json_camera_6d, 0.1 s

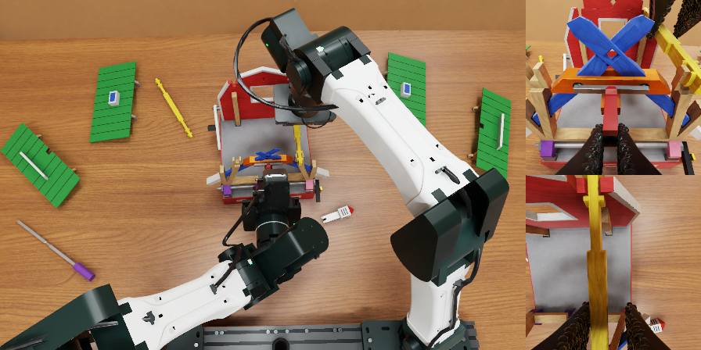R 70 -113 678, -1 11 99, 100 -4 1, 25. L 12 13 677, -5 -76 65, 100 -6 1, 9. Camera 789, 0 -35 -94
{"right": {"position": [0.070, -0.113, 0.678], "rotation": [-0.044, -0.993, 0.107, 0.999, -0.043, 0.012], "gripper": 0.025}, "left": {"position": [0.012, 0.013, 0.677], "rotation": [-0.029, -0.649, -0.760, 0.998, -0.057, 0.010], "gripper": 0.009}}

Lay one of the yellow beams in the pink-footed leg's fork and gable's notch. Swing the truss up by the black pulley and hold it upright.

{"right": {"position": [0.064, -0.115, 0.673], "rotation": [-0.052, -0.995, 0.085, 0.998, -0.050, 0.027], "gripper": 0.025}, "left": {"position": [0.011, 0.013, 0.677], "rotation": [-0.028, -0.650, -0.760, 0.998, -0.056, 0.011], "gripper": 0.000}}
